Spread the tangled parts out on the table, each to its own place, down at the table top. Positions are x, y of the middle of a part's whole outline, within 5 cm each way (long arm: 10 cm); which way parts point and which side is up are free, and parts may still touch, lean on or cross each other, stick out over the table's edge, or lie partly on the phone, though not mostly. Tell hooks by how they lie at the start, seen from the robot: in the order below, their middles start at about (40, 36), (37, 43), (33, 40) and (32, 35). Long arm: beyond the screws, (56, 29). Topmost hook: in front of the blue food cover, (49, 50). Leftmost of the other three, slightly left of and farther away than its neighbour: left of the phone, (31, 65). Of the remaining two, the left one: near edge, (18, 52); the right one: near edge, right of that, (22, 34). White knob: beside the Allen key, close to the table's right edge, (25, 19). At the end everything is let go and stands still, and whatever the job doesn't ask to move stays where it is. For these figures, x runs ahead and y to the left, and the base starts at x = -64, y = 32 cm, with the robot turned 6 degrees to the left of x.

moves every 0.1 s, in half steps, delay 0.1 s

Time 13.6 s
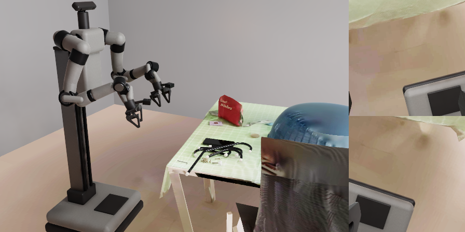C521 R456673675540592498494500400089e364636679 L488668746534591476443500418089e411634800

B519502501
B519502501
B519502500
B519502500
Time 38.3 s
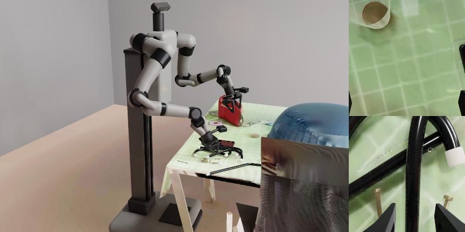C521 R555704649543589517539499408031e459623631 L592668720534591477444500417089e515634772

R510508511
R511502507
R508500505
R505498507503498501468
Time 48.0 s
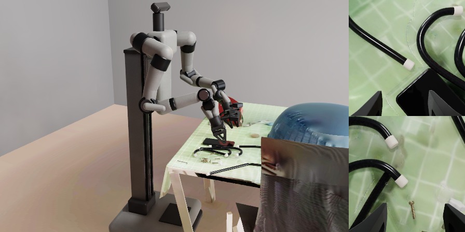C521 R563683641540591496491500400046e469638658 L585683685530580448413501451036e523627776

R464496466501522508500 L502520446503512501500
R469504473500516506500 L505508462498506501500
R472510476502514506500 L507504478
R471514474503514508500 L503508484
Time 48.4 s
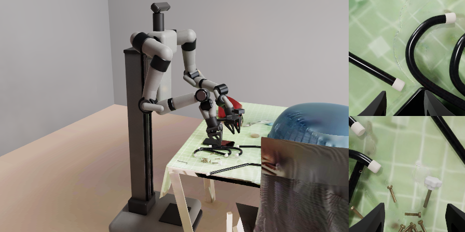C521 R557682633536593491476500403049e468639660 L586687677526581447410501457031e528627769

R477512483502510506500 L499506485
R482508485499506504500 L499502485
R488504491 L500498489
R492510496 L499498492
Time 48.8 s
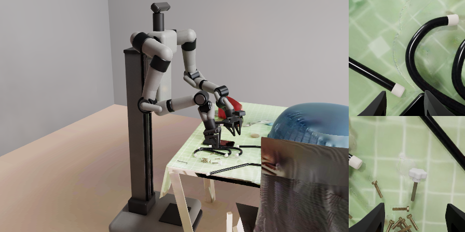C521 R554684629533594489470500405049e468639660 L587689676526581448410500457031e528628767

R493514498 L497496492
R497516497 L497496492
R499514496 L498496494
R497516497 L498496494
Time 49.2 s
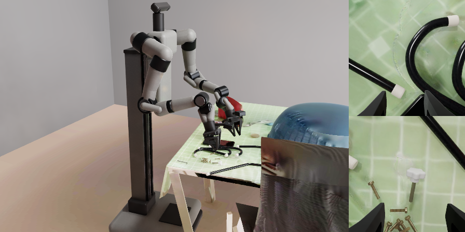C521 R554686628533594490469500405049e467639660 L587689675526581447410500457031e528628767

R499510496 L499496496
R497504499 L499496498
hold
hold
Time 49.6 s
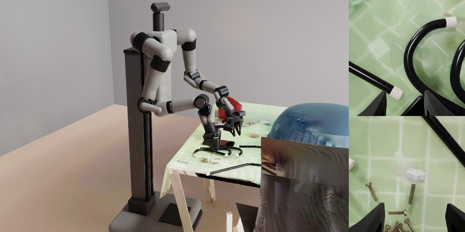C521 R554688628532594490469500405049e467639659 L586689675525581447410500457031e529628767

hold
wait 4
L502518487
L506538475
L506552464
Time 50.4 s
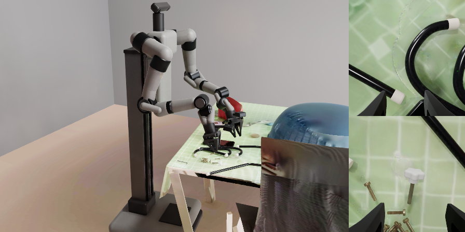C521 R554688628532594490469500405049e467639659 L587692674526581447410501457031e529628765

L510554458
L510530469
L506516476
L511514479
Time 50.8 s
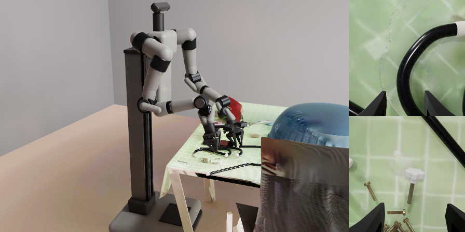C521 R554688628532594490469500405049e467639659 L588702667525581447409500458031e530629756

L508518486
L507510491
L511502496
L510500498
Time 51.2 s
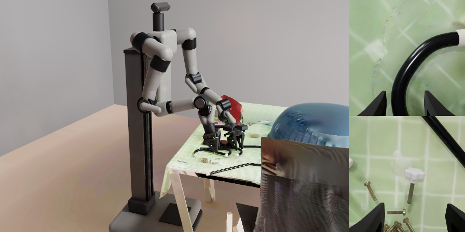C521 R554688628532594490469500405049e467639659 L589705664525581447409500458031e530629752

L507498502500498500469
L506498504500498500469
L506498504500498500483
L506498504500498500489
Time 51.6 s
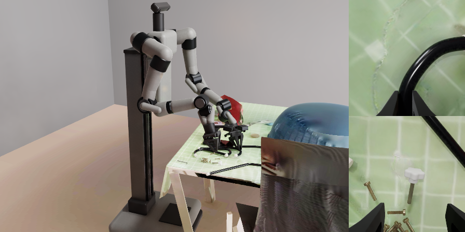C521 R554688628532594490469500405049e467639659 L589705664525581447409500458011e530629751

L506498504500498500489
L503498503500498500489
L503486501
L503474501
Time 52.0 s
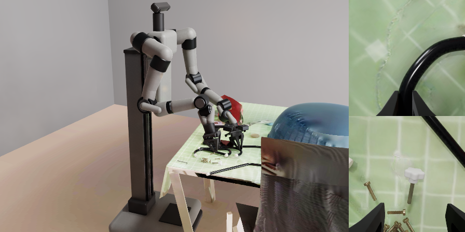C521 R554688628532594490469500405049e467639659 L590705664525581447409500458011e531629752

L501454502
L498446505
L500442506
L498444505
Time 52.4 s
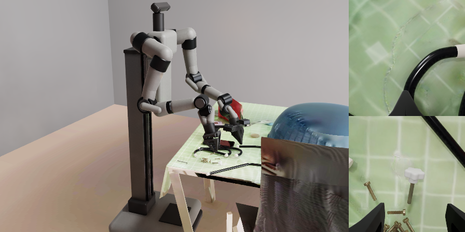C521 R554688628532594490469500405049e467639659 L591695664525580446410500457000e531628754

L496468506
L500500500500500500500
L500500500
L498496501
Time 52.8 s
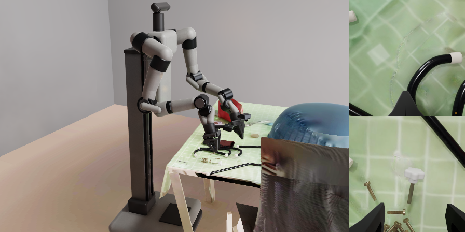C521 R554688628532594490469500405049e467639659 L591690664526580446410500457000e532628755

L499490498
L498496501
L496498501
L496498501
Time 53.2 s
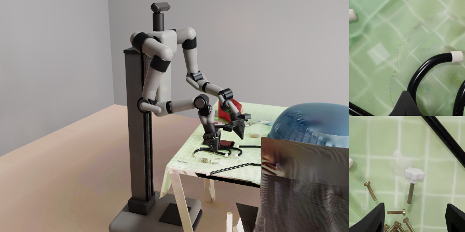C521 R554688628532594490469500405049e467639659 L592690664526580446410500457000e532628755

L490508508505502502526
L485518512510502503526
L483526512515504505532
L481532513518504508516
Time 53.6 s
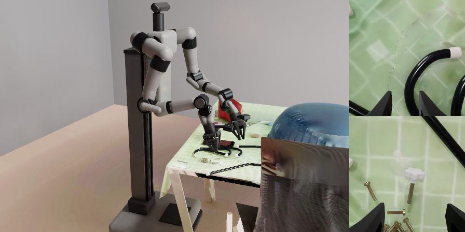C521 R554688628532594490469500405049e467639659 L590692665524582449409500458026e533627755

L492530501515504505508
L497526486507504502500
L497526486505502502500
L496520489
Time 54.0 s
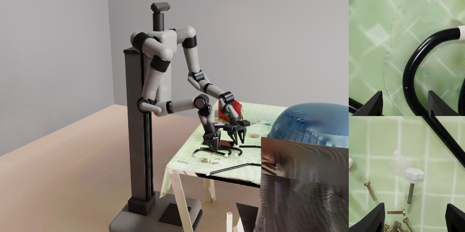C521 R554688628532594490469500405049e467639659 L589699666520588457409501459037e534626751

L499512485
L502508487
L502510489
L502510489
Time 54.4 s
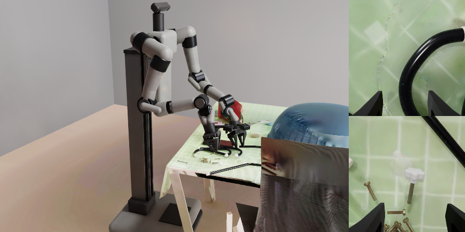C521 R554688628532594490469500405049e467639659 L589702665520588457409501459037e535626748

L501506491
L504502492
L504502494
L503500497
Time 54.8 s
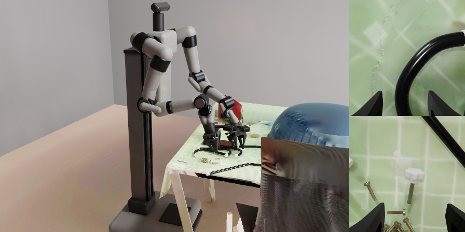C521 R554688628532594490469500405049e467639659 L589704663519588457408501460037e535626746

L503498497
L503496497
L504496499
L504496499
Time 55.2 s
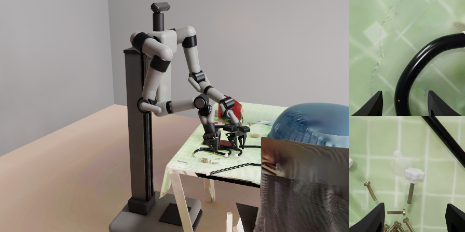C521 R554688628532594490469500405049e467639659 L589705663519588457408501460037e535626745

L502496499
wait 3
L500502500
L500506500
L498504501
hold
L500498500501502502462
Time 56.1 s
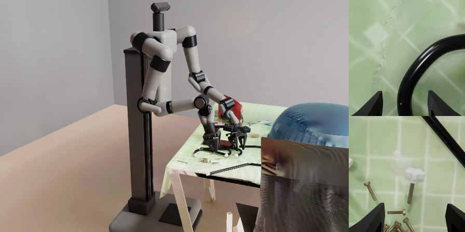C521 R554688628532594490469500405049e467639659 L590705663520588457408501460037e535626745

L499498498501502502462
L500498500502500499477
L499498498500500500489
L498498501500500500489
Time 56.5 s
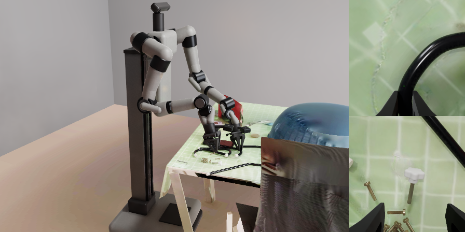C521 R554688628532594490469500405049e467639659 L589705663519588457408500460012e535625745

L500498500500500500489
L499488503
L500474500
L500454500
L498446505
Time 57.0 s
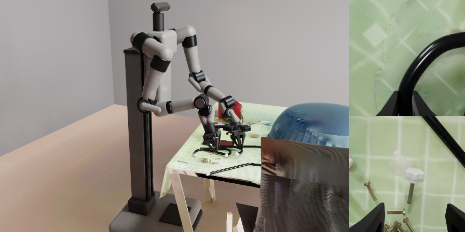C521 R554688628532594490469500405049e467639659 L590702662519588456408500460011e535625746

L499440504
L499442504
L499466503
L499490503
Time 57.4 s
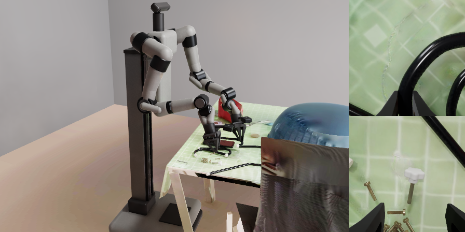C521 R554688628532594490469500405049e467639659 L590690662519588456408500460011e536625749

L496502506
L496504506
L495504504
L495502504
L495500504
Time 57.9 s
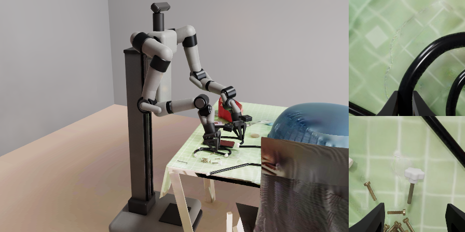C521 R554688628532594490469500405049e467639659 L590690662520588456408501460011e537624749

hold
hold
hold
hold
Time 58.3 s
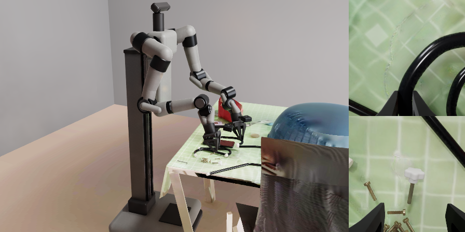C521 R554688628532594490469500405049e467639659 L590690663519588457408501460011e537624750

L505494519
L507490538
L514490563
L517492575
L519494570
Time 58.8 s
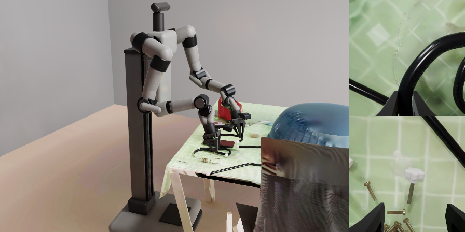C521 R554688628532594490469500405049e467639659 L591688670520588456408501461011e537624757

L516496569
L515496569
L522494571
L522498573
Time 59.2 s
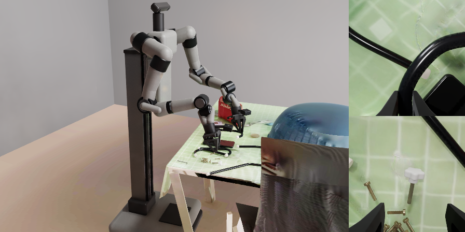C521 R554688628532594490469500405049e467639659 L594688684520588458408501460011e536621768

L517498570
L517500570
L518502572
L519502570497500499490
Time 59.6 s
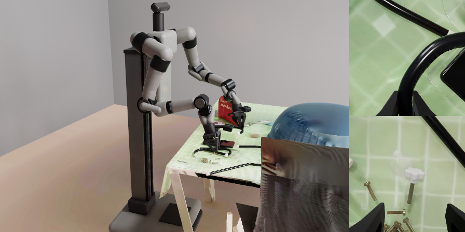C521 R554688628532594490469500405049e467639659 L597689699520588458408501460011e535618778

L519502570
L516516569
L514528563
L512530555
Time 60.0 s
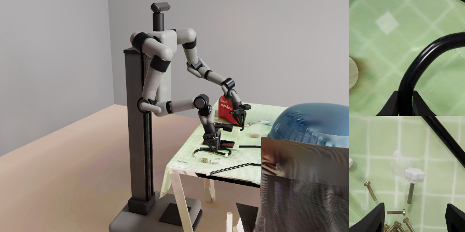C521 R554688628532594490469500405049e467639659 L600691711520588456408502461011e533615786

L508538540
L508544521
L505538509
L502524495
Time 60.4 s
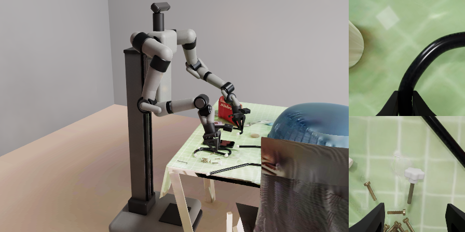C521 R554688628532594490469500405049e467639659 L601701720520589458408501460011e532615787

L505510492
L505504490
L505502496
L505500496
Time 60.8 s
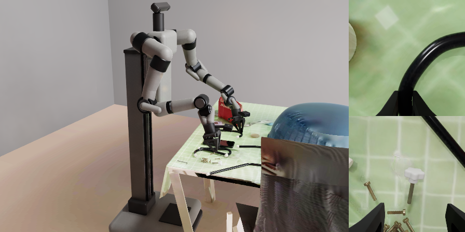C521 R554688628532594490469500405049e467639659 L601704719519588457409501460011e531617785

L504498494497502499525
L504496494497502499525
L502494495497502499520
L503494497
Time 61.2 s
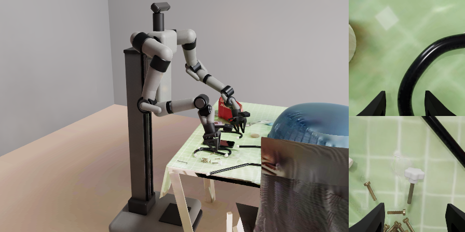C521 R554688628532594490469500405049e467639659 L601705719520588457408501460033e531617785

L503494497
L504496499
L504496499
L502484499
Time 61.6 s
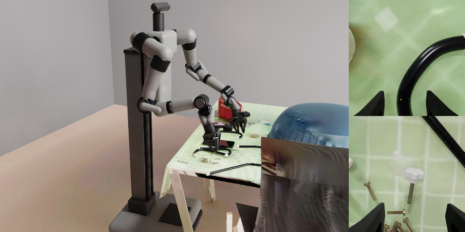C521 R554688628532594490469500405049e467639659 L601704719519588456408501461034e531617785

L502470499
L503446501
L503434509
L506424511502506499500
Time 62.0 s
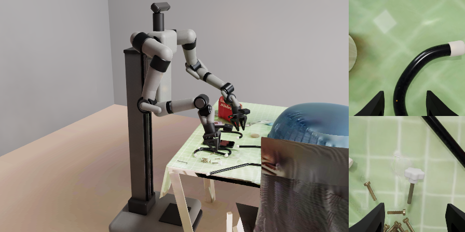C521 R554688628532594490469500405049e467639659 L600698717519587455408500462034e532615788

L506424511502514499500
L504440511502512499500
L503456509502506499500
L498480507
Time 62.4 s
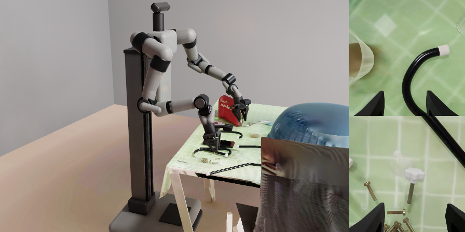C521 R554688628532594490469500405049e467639659 L602684718517587454405501468034e534608793

L498494505
L499498504
L499498504
L499498504
L499498504
L499498504
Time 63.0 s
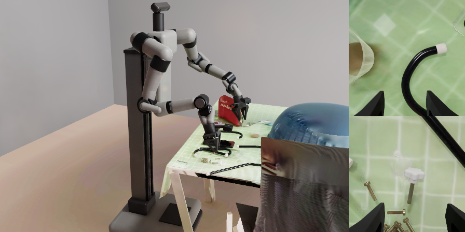C521 R554688628532594490469500405049e467639659 L601683718516587454405501469034e534607794

L501496502
hold
L500496500
hold
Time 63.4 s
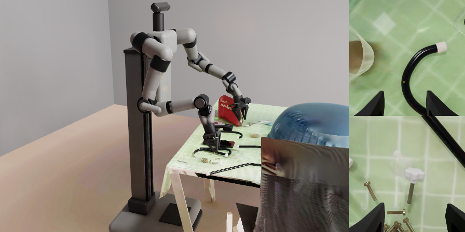C521 R554688628532594490469500405049e467639659 L601683719516588454405501469034e534606794

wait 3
R509520495
R515540488501502502500
R520558486
R533556490
R527532499
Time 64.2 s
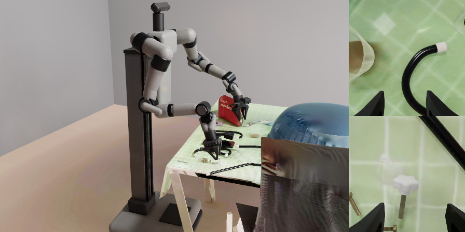C521 R555698625530595489468499405049e469639658 L601683719516587454405501469034e534606794

R520518501
R523516498
R519516499
R514510503
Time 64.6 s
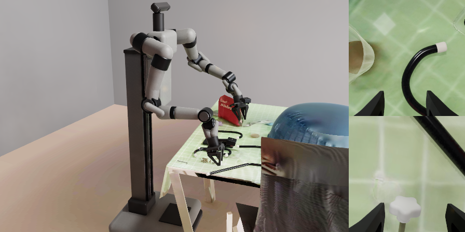C521 R557705624530595489468499405049e472639658 L601683719516587454405501469034e534606794

R514500503
R514496503
R511496502501500497460
R510494503501500497460
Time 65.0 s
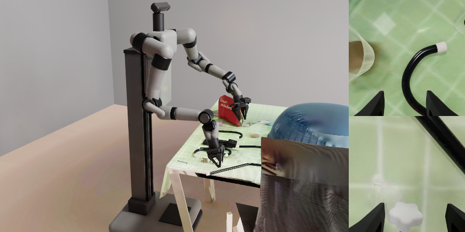C521 R558706624530595489468499405042e473638658 L601683719516587454405501469034e534606794

R510494503501500497464
R509494501501500497476
R509494501501500497476
R506494500500500500476
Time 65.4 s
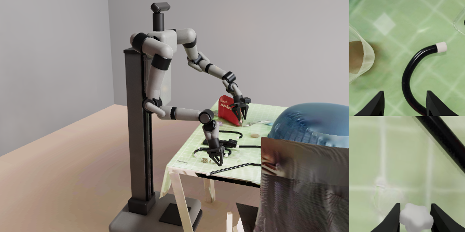C521 R559706624531595489468500405024e473638658 L601683719516587454405501469034e534606794

R504484501
R500474500
R498454501
R498442501
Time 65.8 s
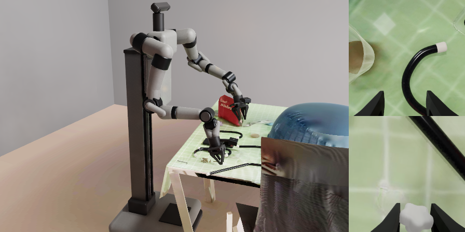C521 R560703624531594489468500405024e474638658 L601683719516587454405501469034e534606794

R498440501
R495442498
R495462493
R497484492
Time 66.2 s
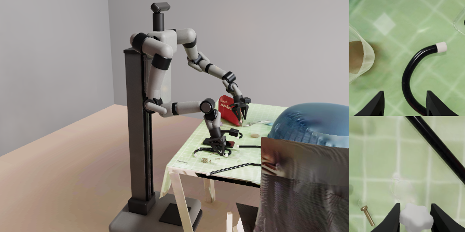C521 R561692626532594491468501405024e474638658 L601683719516587454405501469034e534606794

R492500495
R490502495
R490502495
R492500496
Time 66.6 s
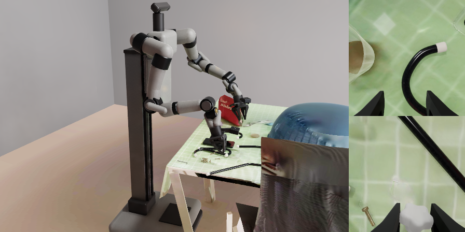C521 R561690625532594490468501405024e474638657 L601683719516587454405501469034e534606794

R496498499
hold
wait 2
R478494497
R456488497500498500490
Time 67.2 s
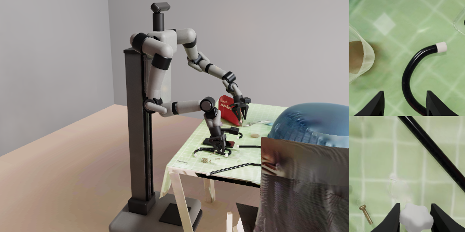C521 R559691625531594490468500405024e473638657 L601683719516587454405501469034e534606794

R437490497500494500490
R430494502502492499490
R430498502502494499490
R430502502502492499490
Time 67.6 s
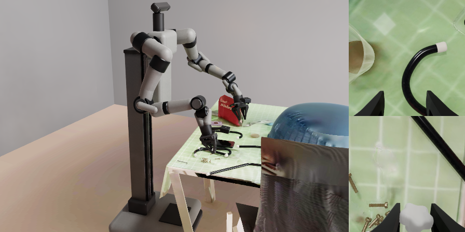C521 R547689623532594490471499404024e461638656 L601683719516587454405501469034e534606794

R430504502502492499490
R430506500500492500490
R434516505502490499490e422470486
R436528504502490499490e426466484
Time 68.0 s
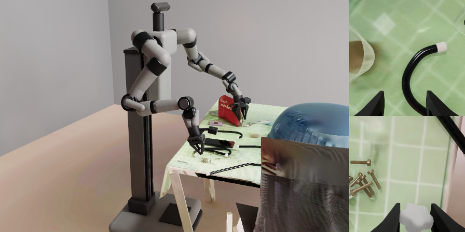C521 R533690622533594492475500403024e446635655 L601683719516587454405501469034e534606794

R439530497498494501490
R465516502
R486520509
R499524504503496497490
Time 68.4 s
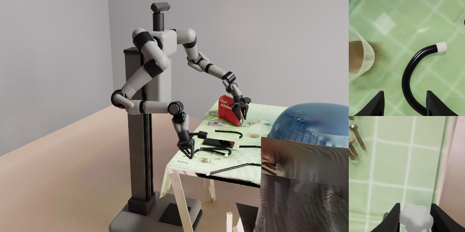C521 R522695622532594492478499403024e436631654 L601683719516587454405501469034e534606794

R496528501e492486484
R494526506e490486484
R498514505
R500512506
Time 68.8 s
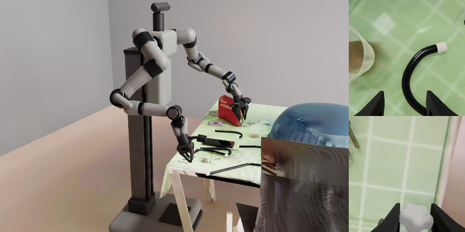C521 R522700621533594493479500402024e435629652 L601683719516587454405501469034e534606794

R502512506
R502514506
R504512505
R505510502
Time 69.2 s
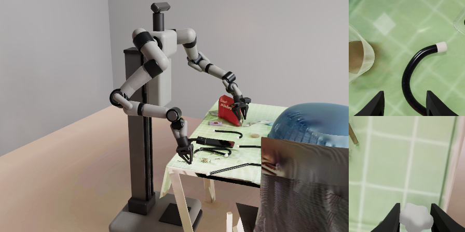C521 R521703622532594494479501402024e435629652 L601683719516587454405501469034e534606794

R506508500
R506504500e500492489
R508500499e502492487
R509498501499496496525
